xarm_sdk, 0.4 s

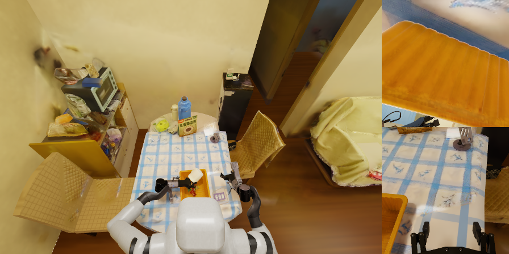R 454 -246 166, 79 16 -59, 18 -98 -2, 71. L 414 -12 117, 18 -93 -31, 90 29 -34, 7. Camera -78 46 1254, 68 -3 -74, -3 -100 1
right.set_servo_cartesian([454.3, -245.6, 166.3, -177.9, -53.5, 8.6])
right.set_gripper_position(850)
left.set_servo_cartesian([414.4, -12.0, 116.7, -133.0, 62.5, 151.3])
left.set_gripper_position(82)

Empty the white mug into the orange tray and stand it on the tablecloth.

right.set_servo_cartesian([454.3, -245.6, 166.2, -178.1, -53.5, 8.8])
left.set_servo_cartesian([416.0, 1.2, 147.1, -116.5, 38.1, 174.1])
left.set_gripper_position(0)
